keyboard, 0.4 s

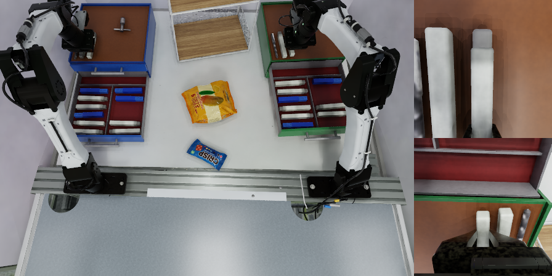R 304 775 649, -2 95 31, -100 0 -9, 16. L -430 776 641, 1 95 30, 100 -1 -2, 15. Camera 898, 0 94 35, 100 0 0

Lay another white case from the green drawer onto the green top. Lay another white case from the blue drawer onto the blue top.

R> r1 x16 L> f1 x15
